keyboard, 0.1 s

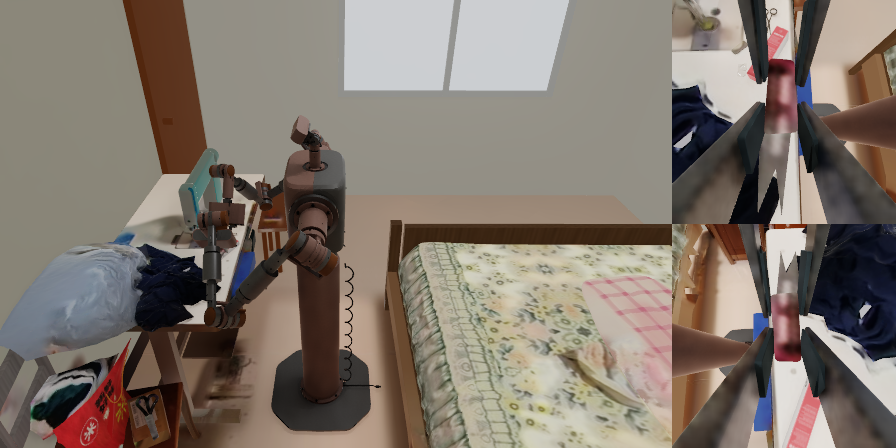R -449 1047 1500, -5 82 -57, -100 -1 7, 22. L -450 1052 1457, 1 82 57, 100 -1 -1, 25. Camera 1930, 0 54 84, 100 0 0

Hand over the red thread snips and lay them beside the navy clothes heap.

R> z30 L> x25
